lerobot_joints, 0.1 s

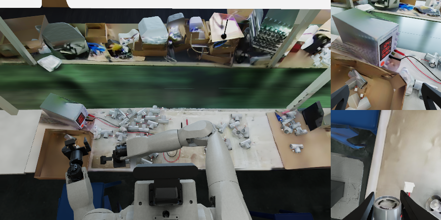R joints -72 -3 110 92 -63 -54 7, 345 275 64, -6 30 -95, 98 18 -1, 32. L joints -26 10 28 -128 22 38 -1, 433 480 213, 90 26 -36, 28 -96 2, 89. Camera 29 20 1322, 48 -3 -88, -2 -100 2
{"right_j1.pos": -72.1, "right_j2.pos": -2.9, "right_j3.pos": 109.6, "right_j4.pos": 91.9, "right_j5.pos": -63.2, "right_j6.pos": -53.7, "right_j7.pos": 7.4, "right_grip.pos": 35, "left_j1.pos": -26.5, "left_j2.pos": 9.9, "left_j3.pos": 28.5, "left_j4.pos": -128.4, "left_j5.pos": 22.5, "left_j6.pos": 38.4, "left_j7.pos": -0.7, "left_grip.pos": 99}

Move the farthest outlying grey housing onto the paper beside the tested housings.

{"right_j1.pos": -70.2, "right_j2.pos": -2.8, "right_j3.pos": 109.8, "right_j4.pos": 90.6, "right_j5.pos": -60.9, "right_j6.pos": -52.9, "right_j7.pos": 7.3, "right_grip.pos": 20, "left_j1.pos": -26.8, "left_j2.pos": 10.0, "left_j3.pos": 28.7, "left_j4.pos": -128.3, "left_j5.pos": 22.6, "left_j6.pos": 38.4, "left_j7.pos": -0.3, "left_grip.pos": 99}
